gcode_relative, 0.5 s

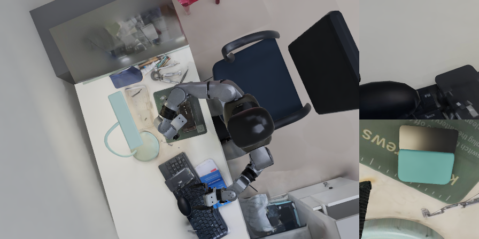R 275 -96 60, -1 -1 -100, -35 93 -1, 64. L 300 211 129, 93 -24 -27, -24 -97 4, 82. Camera 242 -58 1486, -2 -5 -100, -92 40 0

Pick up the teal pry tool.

T1 G91 G1 X4.5 Y3.2 Z-24.6 A0.1 B0.1 C-2.7 S63.7
